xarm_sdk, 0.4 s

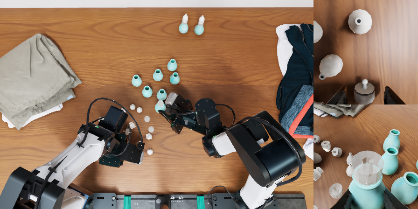R 305 6 68, 47 80 -36, 86 -51 -2, 27. L 158 144 22, -4 -16 -99, -98 19 1, 38. Camera 24 30 908, 33 -1 -94, 0 -100 1
right.set_servo_cartesian([305.3, 5.6, 68.4, -177.6, -68.6, 57.1])
right.set_gripper_position(236)
left.set_servo_cartesian([157.7, 144.0, 22.1, 179.4, -9.7, -100.7])
left.set_gripper_position(340)

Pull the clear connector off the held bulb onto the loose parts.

right.set_gripper_position(146)
left.set_servo_cartesian([181.9, 148.7, 77.9, 179.9, -19.0, -100.5])
left.set_gripper_position(343)
